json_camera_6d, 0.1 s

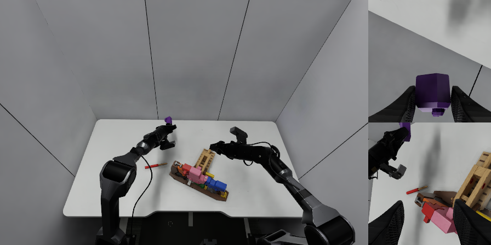R 142 113 814, -58 2 81, 77 35 54, 48. L -90 26 1046, 25 -25 94, -89 31 32, 34. Camera 970, 2 -63 -77
{"right": {"position": [0.142, 0.113, 0.814], "rotation": [0.279, -0.935, 0.220, 0.765, 0.355, 0.537], "gripper": 0.048}, "left": {"position": [-0.090, 0.026, 1.046], "rotation": [0.372, 0.916, 0.148, -0.895, 0.311, 0.321], "gripper": 0.034}}

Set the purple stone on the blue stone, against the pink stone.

{"right": {"position": [0.125, 0.094, 0.849], "rotation": [0.358, -0.877, 0.320, 0.725, 0.477, 0.497], "gripper": 0.049}, "left": {"position": [-0.063, 0.037, 1.034], "rotation": [0.366, 0.924, 0.109, -0.871, 0.299, 0.390], "gripper": 0.000}}
